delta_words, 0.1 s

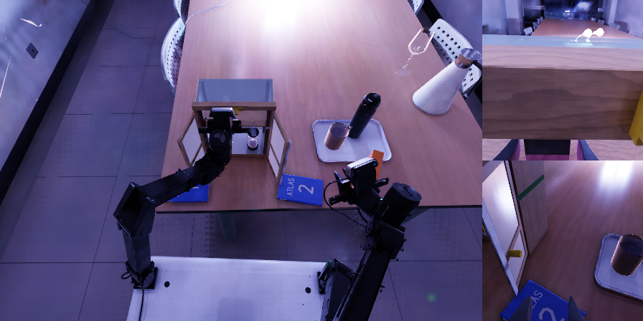R 274 672 349, -32 34 88, 94 0 34, 23. L -67 699 602, 2 0 100, 100 0 -2, 38. Camera 962, -2 86 51, 100 2 0

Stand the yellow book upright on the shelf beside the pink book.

R right 0 open 1 L down 1 near 7 tipaway 0 open 1
